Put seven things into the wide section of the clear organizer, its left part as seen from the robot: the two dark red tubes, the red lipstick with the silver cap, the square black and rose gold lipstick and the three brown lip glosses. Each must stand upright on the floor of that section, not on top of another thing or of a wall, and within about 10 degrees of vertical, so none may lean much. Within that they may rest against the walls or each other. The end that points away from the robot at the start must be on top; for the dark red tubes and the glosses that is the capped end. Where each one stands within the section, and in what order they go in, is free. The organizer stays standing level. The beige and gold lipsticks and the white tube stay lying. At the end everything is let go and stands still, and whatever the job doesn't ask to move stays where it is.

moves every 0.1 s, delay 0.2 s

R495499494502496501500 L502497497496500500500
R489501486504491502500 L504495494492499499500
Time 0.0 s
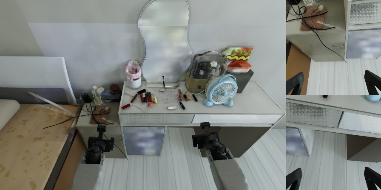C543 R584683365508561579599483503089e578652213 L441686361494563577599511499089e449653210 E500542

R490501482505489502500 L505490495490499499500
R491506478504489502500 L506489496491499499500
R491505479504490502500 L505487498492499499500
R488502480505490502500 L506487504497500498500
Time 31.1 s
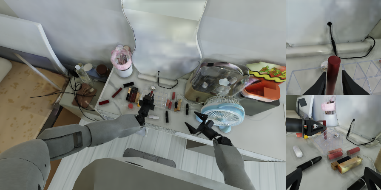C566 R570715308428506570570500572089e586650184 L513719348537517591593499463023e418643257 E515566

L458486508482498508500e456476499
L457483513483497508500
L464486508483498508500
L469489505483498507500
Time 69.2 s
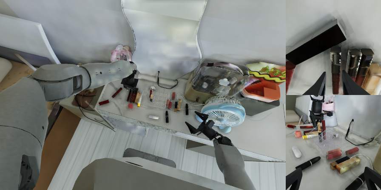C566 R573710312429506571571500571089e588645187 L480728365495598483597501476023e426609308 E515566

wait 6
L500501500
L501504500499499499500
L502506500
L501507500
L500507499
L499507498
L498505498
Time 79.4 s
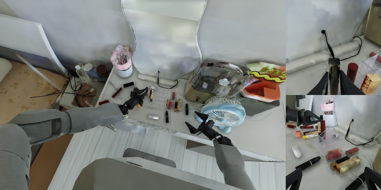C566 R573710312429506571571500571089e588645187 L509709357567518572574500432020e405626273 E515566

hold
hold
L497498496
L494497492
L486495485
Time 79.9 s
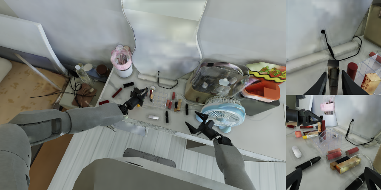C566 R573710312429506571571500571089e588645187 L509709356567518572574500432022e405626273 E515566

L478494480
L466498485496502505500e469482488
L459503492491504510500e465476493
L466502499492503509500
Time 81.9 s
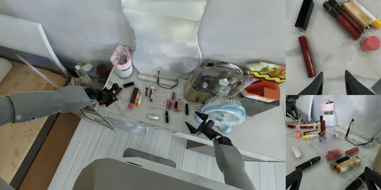C566 R573710312429506571571500571089e588645187 L458715344543586527553499415031e375595275 E515566

L483497509493505515500
L486498507493506515500
L487499505493506516500
L488499505493506516500
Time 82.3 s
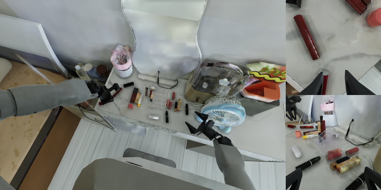C566 R573710312429506571571500571089e588645187 L450716343524596512546499411031e377594279 E515566

L488499507494505516500
L489498508495505516500
L488500507495506516500
L490502507495505515500
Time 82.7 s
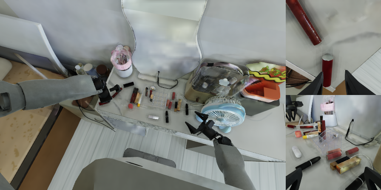C566 R573710312429506571571500571089e588645187 L443718342501600500539499408031e382595285 E515566

L495500508498503509500
L501501508500501503500
L501504505
L498506503
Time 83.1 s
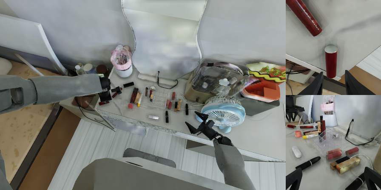C566 R573710312429506571571500571089e588645187 L440720343484599494533500406031e387596291 E515566

L498504502
L500504501
L501506500
L500507499e505500504
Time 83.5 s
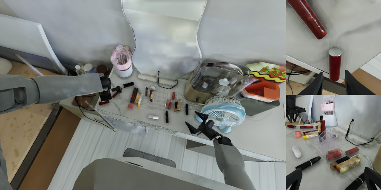C566 R573710312429506571571500571089e588645187 L439722344484599494534500406031e388597291 E515566

L499505499e504499504
hold
L502496508
L501496507
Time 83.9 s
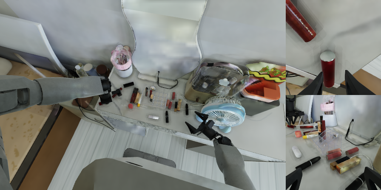C566 R573710312429506571571500571089e588645187 L439726341483598493533499406031e390598292 E515566

L500497504
L500497503
L500497503
L500497503
L500497503
L500497502
L500498501
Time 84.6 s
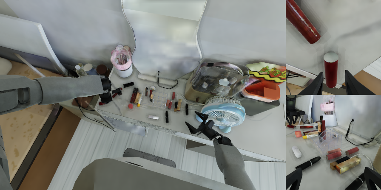C566 R573710312429506571571500571089e588645187 L440725343484598493534499406032e390598292 E515566

hold
hold
L498505501500501501500
L497513502
L499514501
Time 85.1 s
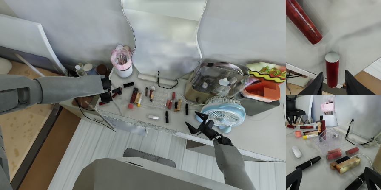C566 R573710312429506571571500571089e588645187 L440725344484598494533500406032e390598292 E515566

L503511497
L502508496
L501508494
L499506495
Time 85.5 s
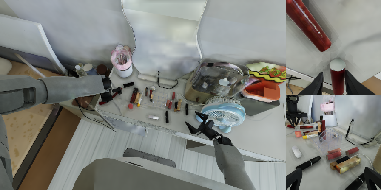C566 R573710312429506571571500571089e588645187 L439729346483598495533501406032e393600293 E515566

L500504495
L500502496499501500495
L501501496499501500495
L500501496499500500490
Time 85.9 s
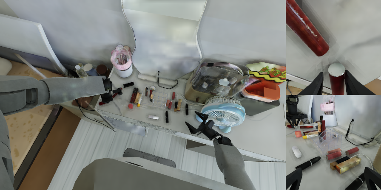C566 R573710312429506571571500571089e588645187 L439731346483598495533501406032e393601293 E515566

L500500497500500500490
L500500498500500500490
L500500497499500500492
L500500497499500500495
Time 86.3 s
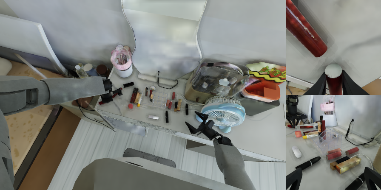C566 R573710312429506571571500571089e588645187 L439731345483598495532501405022e394601293 E515566

L500499499500500500495
L501490499500500499505
L500482499
L505470500502499493500
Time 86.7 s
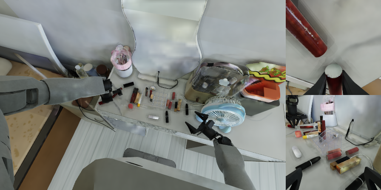C566 R573710312429506571571500571089e588645187 L439731345483598495532501405022e393601293 E515566

L506462504505497488500
L513467506508495484500
L517480501508494484500
L523491491506494484500
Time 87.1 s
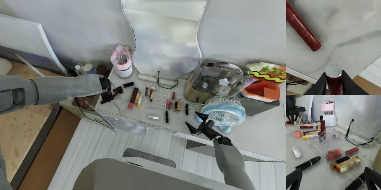C566 R573710312429506571571500571089e588645187 L445721345496600499534500406022e387597290 E515566

L529494485505495483500
L532490490506494482500
L530487498508494483500
L525488499509493484500
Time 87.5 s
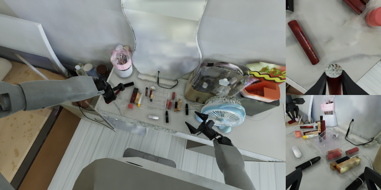C566 R573710312429506571571500571089e588645187 L454717344517598508541500409022e381595284 E515566

L526490497509493484500
L529492493508494484500
L530492493509495484500
L530491496510494484500
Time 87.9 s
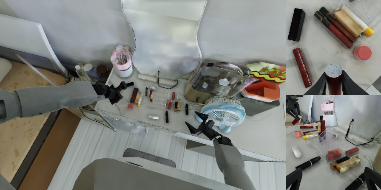C566 R573710312429506571571500571089e588645187 L468712345541588525551501414022e378597279 E515566

L533491497510494483500e504517484
L535492496510494483500e508520484
L534494493511494484500
L534498490511494485500
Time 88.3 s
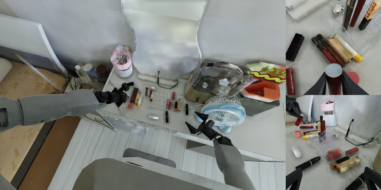C566 R573710312429506571571500571089e588645187 L480708345557571542558501419022e379601274 E515566

L533497493511494485500
L533495497512494485500
L533493499513494485500
L531494499512494487500
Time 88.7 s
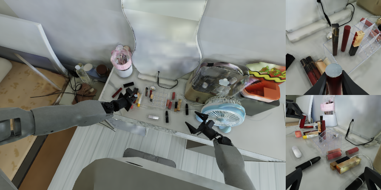C566 R573710312429506571571500571089e588645187 L493706343566549557565500424022e384611269 E515566

L528496497510495489500
L523496498508497491500e521521488
L516500500506497493500e518517489
L510505500504497495500
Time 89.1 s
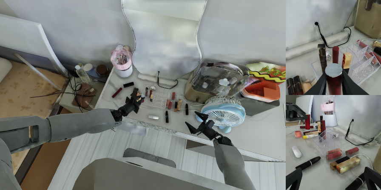C566 R573710312429506571571500571089e588645187 L504704342568527568571500429022e392620265 E515566

L508507499503499497500
L506505499
L504503501
L501503502
